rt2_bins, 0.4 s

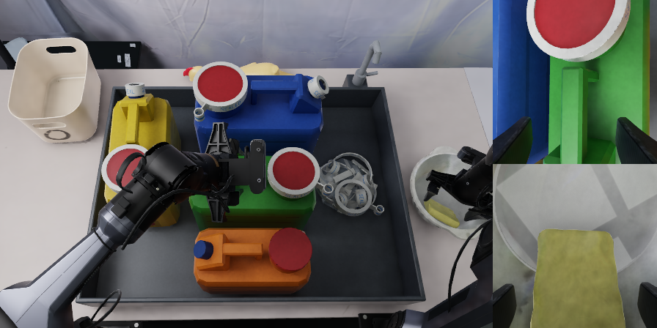R 282 -467 78, -9 5 -99, -53 -85 0, 89. L 283 27 285, 38 -37 -85, -91 3 -41, 61. Camera 2 23 920, 42 -2 -91, -2 -100 1

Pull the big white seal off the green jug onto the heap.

0 127 152 163 126 103 159 25 128 128 128 128 128 128 97
